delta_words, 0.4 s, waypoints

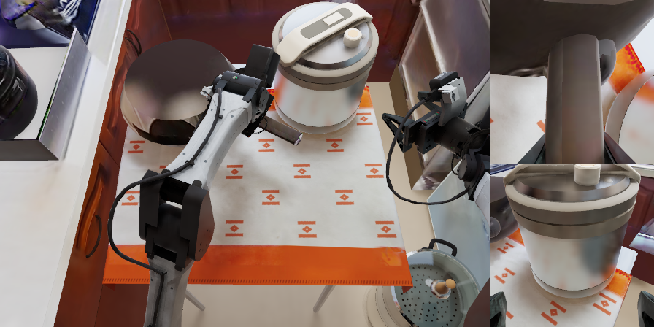R 271 611 453, -53 30 80, 84 1 55, 89. L -44 712 527, -8 87 48, 56 -36 75, 31. Camera 852, -6 87 49, 100 7 0

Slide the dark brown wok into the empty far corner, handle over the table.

R right 0 close 1 L right 3 up 3 away 5 tipaway 1 ccw 1 tipright 2 close 31
